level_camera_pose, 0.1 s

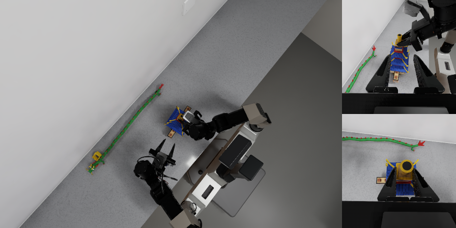R 53 1024 157, -67 59 46, 58 1 82, 31. L -12 938 23, 43 26 86, 90 -1 -44, 45. Camera 1303, 0 99 17, 100 0 0
R513756289433559546558501582031 L497734256543526586590499456045

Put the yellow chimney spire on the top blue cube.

R513756289434559546557501582000 L497734256543526587590499456045
